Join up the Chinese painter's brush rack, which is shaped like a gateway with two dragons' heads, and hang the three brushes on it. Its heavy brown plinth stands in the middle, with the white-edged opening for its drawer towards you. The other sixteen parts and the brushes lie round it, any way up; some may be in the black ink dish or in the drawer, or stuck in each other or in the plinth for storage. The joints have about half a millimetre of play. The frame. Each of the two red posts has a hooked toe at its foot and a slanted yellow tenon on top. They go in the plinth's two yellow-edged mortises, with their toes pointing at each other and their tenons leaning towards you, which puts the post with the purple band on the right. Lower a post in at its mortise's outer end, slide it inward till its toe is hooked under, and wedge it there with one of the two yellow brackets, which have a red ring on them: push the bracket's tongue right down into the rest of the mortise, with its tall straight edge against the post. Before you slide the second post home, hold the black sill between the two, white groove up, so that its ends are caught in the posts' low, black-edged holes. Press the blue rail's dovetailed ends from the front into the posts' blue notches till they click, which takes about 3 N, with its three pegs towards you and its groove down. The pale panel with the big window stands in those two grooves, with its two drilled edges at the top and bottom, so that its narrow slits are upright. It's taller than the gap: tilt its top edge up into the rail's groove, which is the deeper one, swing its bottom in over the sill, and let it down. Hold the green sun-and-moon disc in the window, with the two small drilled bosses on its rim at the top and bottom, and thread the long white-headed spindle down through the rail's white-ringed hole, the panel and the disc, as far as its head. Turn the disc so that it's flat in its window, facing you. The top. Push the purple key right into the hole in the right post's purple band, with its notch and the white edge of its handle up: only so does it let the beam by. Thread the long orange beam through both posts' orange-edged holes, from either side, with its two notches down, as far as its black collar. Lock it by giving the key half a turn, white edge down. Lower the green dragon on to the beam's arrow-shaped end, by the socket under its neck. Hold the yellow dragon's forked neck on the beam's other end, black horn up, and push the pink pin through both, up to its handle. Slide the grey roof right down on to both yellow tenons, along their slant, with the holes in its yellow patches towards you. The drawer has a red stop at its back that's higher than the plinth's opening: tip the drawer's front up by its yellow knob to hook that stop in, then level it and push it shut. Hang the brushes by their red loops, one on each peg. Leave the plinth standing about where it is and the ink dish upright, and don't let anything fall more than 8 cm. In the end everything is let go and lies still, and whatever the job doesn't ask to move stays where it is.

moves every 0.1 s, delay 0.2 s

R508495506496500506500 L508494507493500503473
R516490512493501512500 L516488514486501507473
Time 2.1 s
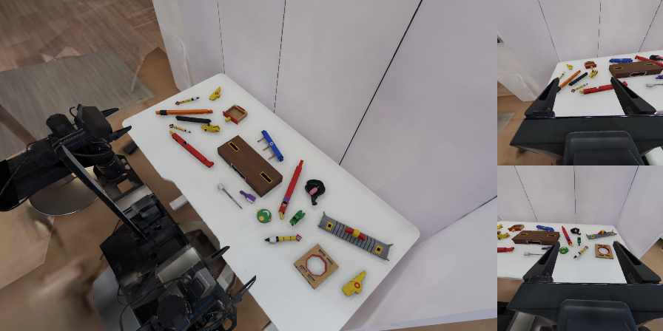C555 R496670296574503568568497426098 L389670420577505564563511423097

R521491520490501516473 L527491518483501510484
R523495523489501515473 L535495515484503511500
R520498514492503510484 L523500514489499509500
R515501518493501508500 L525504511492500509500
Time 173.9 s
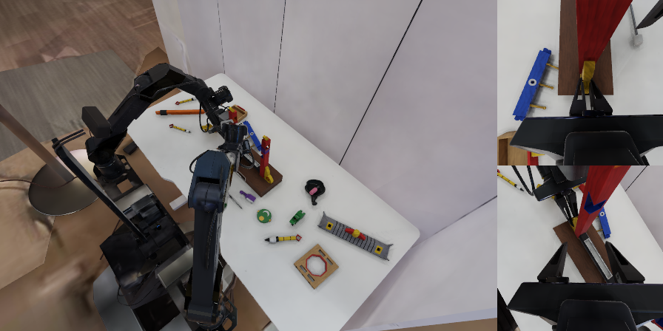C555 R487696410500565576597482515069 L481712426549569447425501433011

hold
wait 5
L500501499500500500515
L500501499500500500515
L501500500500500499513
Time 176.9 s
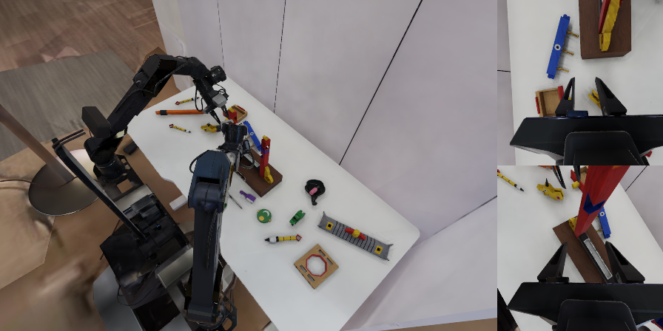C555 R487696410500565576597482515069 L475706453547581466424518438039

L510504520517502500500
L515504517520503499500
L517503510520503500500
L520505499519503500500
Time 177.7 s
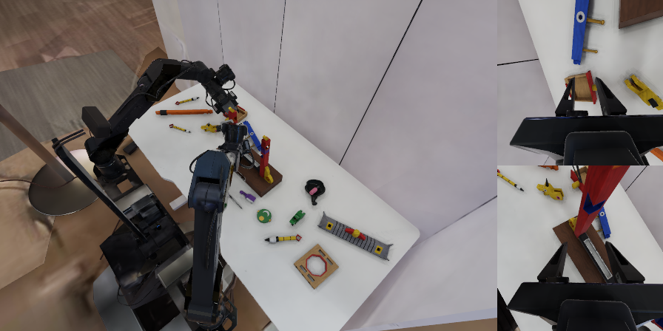C555 R487696410500565576597482515069 L486709461547588506422544455039

L512504488507502500500
L509506491505501500500
L507507494504500501500
L507506494503500501500
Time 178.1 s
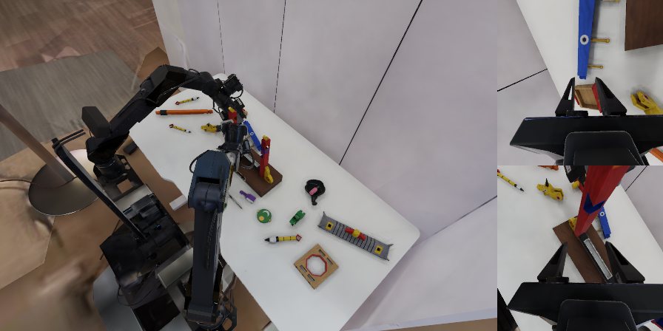C555 R487696410500565576597482515069 L492711456547587515421549463039

L507507493
L506505495503500500500
L506504496503500500500
L505504495503500500500
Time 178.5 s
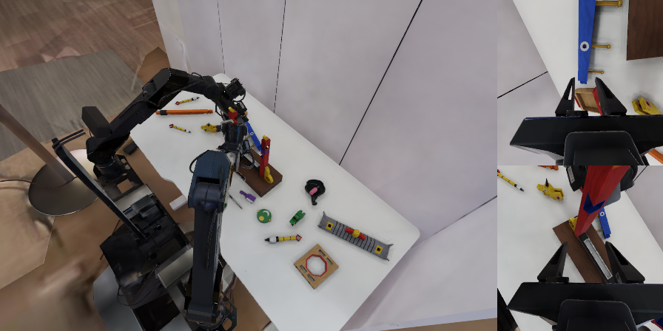C555 R487696410500565576597482515069 L495713454547587518421550465039

L505505495
L503503497
L500503498
L500501501
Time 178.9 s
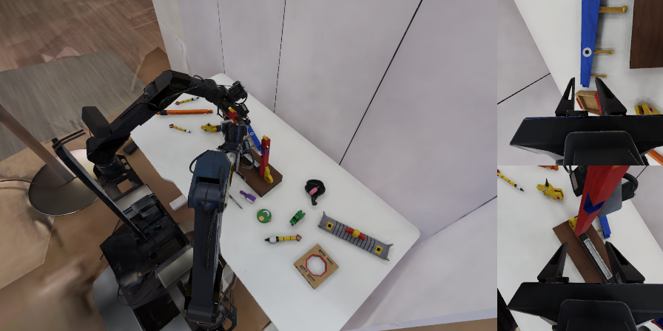C555 R487696410500565576597482515069 L496714452547586519421551466039

hold
hold
hold
hold
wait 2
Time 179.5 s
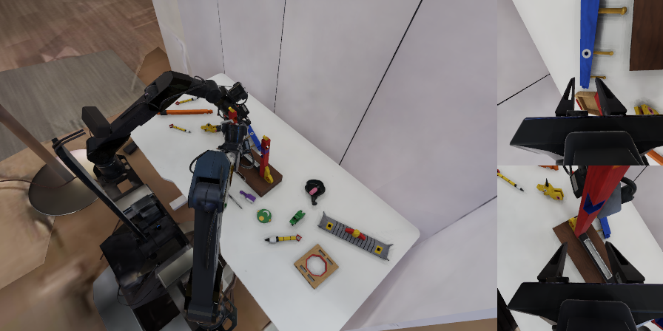C555 R487696410500565576597482515069 L496714453547586520421551466039

hold
L502507500501500502500
L504513501
L505515500500500502500
L504513501
L505508502
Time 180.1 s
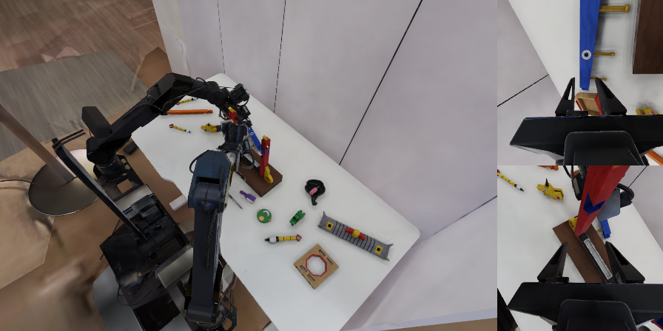C555 R487696410500565576597482515069 L497718453545587520420549466039

L505506502
L504507501
L504507501
L504507501
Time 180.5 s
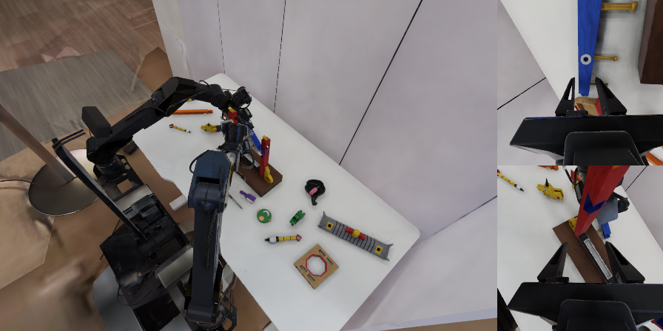C555 R487696410500565576597482515069 L499720454545587521420549466039

L503505501
L501503500500500500461
L500501500500500500461
L500500500500500500474
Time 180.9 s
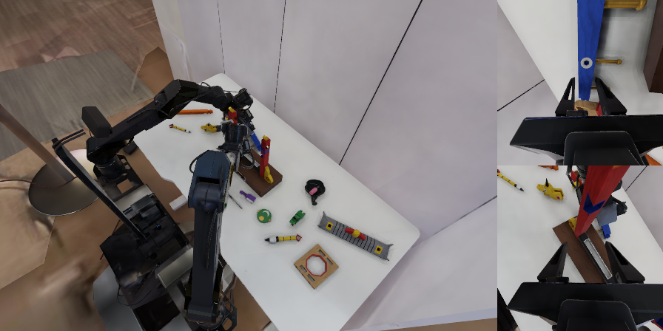C555 R487696410500565576597482515069 L500723454545587520420549466026

L500500500500500500478
L500500499500500501478
L500500499500500501478
hold
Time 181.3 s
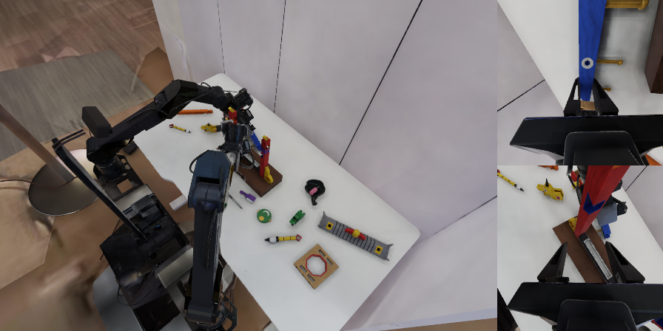C555 R487696410500565576597482515069 L500722454544587521420549466023

hold
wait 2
R504496496505503503500 L500485501
R507492492509506507500 L499470503500501499490
R507495490507505506500 L501470505
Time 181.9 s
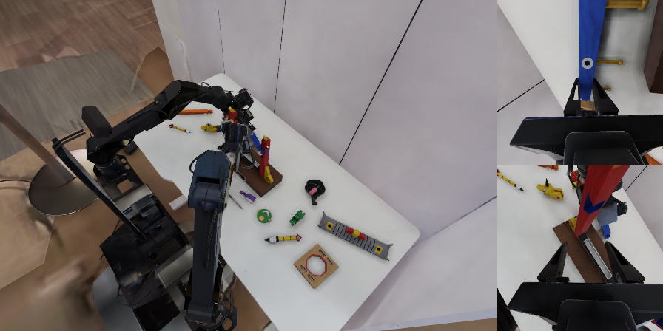C555 R487695410501563578598483513069 L500722454543588520419547465023

R508497490507506506500 L498466513500502494490
R508497490509507509500 L492467519499504494490
R507499491506505507500 L490473519499502496490
R508499491505505505500 L486474520498502494490
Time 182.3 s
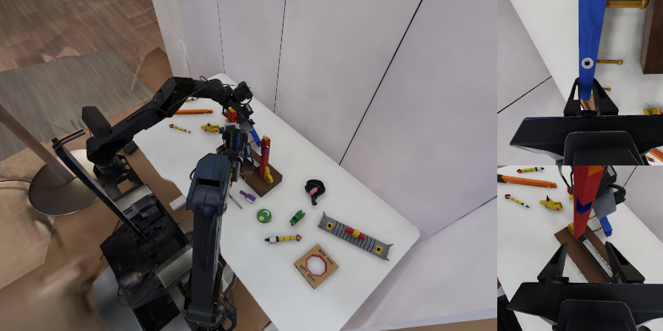C555 R488692407501553585600492504069 L499712456546587518419550469023

R507496491507506506500 L483473519496505493490
R507495489508506507500 L479468522496506492490
R506498491504504505500 L485476521498502494490
R506498490504504505500 L482477514496502494490
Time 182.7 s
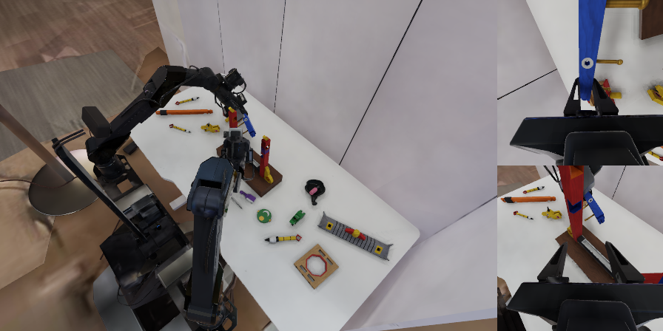C555 R490691404503545589600501496069 L493704462554583510421555472023

R507494489507505507500 L478476506493506493490
R508494487508506507500 L473472509493506493490
R509493485508507508500 L470468508492504494490
R509492483508507509500 L469470498491504495490
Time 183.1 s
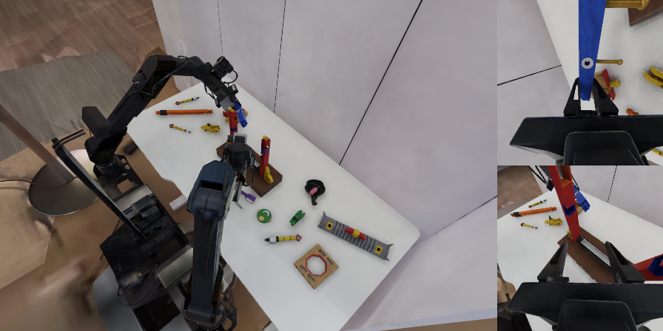C555 R492688401505537593599510491069 L486696465560580500423558472023

R509493485506506507500 L475477494492503497490
R509492484506506507500 L478480486493502499490
R509489483507507509500 L478482478492502501490
R509489483507506508500 L479483476492502502490
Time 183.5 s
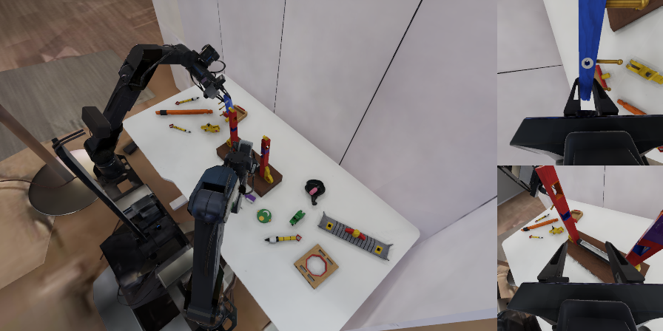C555 R494685395508528596596523485069 L476688463563577488424558469023

R509488482506506507500 L484485473493500503490
R509487481506506508500 L486489468494498504490
R509484480507506508500 L486492461494499506490
R507490486504504505500 L491492474497500503490
